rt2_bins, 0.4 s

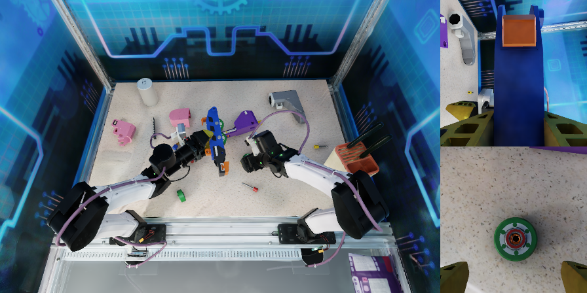R 280 -126 74, 48 29 -83, 51 -86 -1, 69. L 280 35 237, 64 -77 2, -8 -4 100, 33. Camera -164 -8 951, 49 1 -87, 0 -100 -2

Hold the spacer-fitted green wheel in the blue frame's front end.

0 128 128 128 128 128 128 61 128 128 128 128 128 128 203
